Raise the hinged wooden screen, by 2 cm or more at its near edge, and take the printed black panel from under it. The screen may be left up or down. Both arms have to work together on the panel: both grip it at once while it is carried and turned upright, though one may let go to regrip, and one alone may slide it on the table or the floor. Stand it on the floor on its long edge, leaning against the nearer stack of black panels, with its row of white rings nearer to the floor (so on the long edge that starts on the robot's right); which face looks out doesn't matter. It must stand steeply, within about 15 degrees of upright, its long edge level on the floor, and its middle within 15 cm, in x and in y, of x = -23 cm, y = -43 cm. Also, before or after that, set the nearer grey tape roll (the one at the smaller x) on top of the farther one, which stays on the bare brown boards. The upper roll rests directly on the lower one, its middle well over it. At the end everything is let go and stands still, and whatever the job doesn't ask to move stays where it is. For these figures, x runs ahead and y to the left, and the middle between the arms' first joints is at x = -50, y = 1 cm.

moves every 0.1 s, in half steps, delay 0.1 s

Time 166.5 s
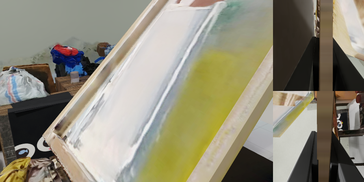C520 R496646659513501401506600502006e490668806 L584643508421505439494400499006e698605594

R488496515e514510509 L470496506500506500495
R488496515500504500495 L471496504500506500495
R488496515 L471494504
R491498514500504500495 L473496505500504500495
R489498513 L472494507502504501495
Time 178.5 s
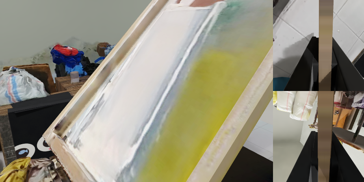C520 R510719746465510407592523469006e547665877 L468668585470594482408477531006e551564568

R509512516500502496495 L494508523500502496495
R510514519 L492510527
R510514519501502496495 L492512527501502496495
R512514519501504496495 L493512525
R511514521501502496495 L492512527500502496495
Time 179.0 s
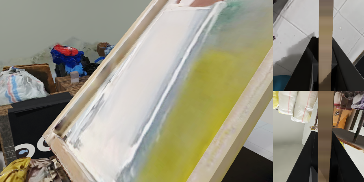C520 R512722751464512407592520467006e547664878 L466671590473595482408480533006e546565572

R512514519500502496495 L492510527
R510514519500502496495 L492512527500502496495
R506508513 L496506516
R506506513 L498506516
R508510518501502498495 L494506523
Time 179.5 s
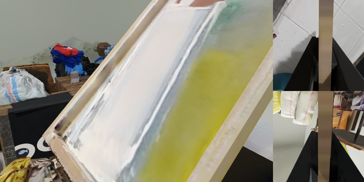C520 R514726755463513408592517465006e549663879 L465674596476595482408483535006e541567577

R509510521501504496495 L492510527501502498495
R510510519 L494510528
R512512519501502496495 L494510528501502498495
R511512521 L494508528500502496495
R511510521501502496495 L494510528
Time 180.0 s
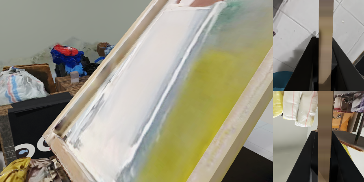C520 R516728760461515409592515464006e550662881 L464676602477596482408485536006e538568581

R509510521 L493510530501502498495
R507506511 L496506518
R507506511501502498495 L496504518
R508508518501504498495 L495506524501502498495
R511510521503504499495 L494508528
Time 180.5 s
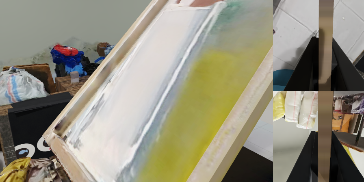C520 R518731765460516410591513462006e551660882 L462678608479596483408487538006e534570585

R511510521 L496508528501502498495
R512508519501502498494 L496508528
R512510519503502497495 L494508528503502499495
R509510521503502499494 L493508530
R511508521501504498494 L496508528501502498495
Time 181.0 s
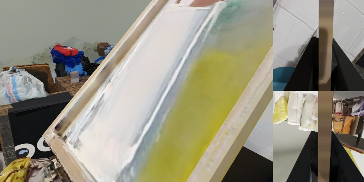C520 R521733770458519411591512460006e554659884 L461680615480597484409488540006e531572590

R512508519 L496508528
R512508519503502499494 L496508528502502501495
R511510521504504500494 L496506528502504501495
R511508521 L496506528
R513508522503502497494 L495508530501502498495
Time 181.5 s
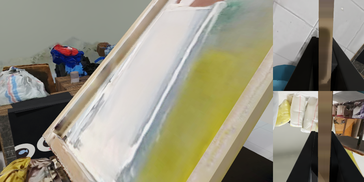C520 R524735776456521413590512457006e556657885 L460682622480597485410488543006e529573594

R511508521 L495508530
R512508519503504499494 L496508528503502499495
R512508519 L496506528
R508504512 L498504516
R507504511503502499494 L497504518502502501495
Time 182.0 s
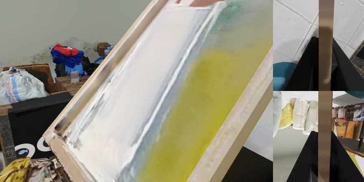C520 R527737781454523414589511455006e559655886 L459684629481597487411489545006e526575599

R509506516 L497506525502504501495
R511508521503504499495 L498506529
R513508522 L498506529502502501495
R514508520503504499494 L498506529502504501495
R512508519 L498506529
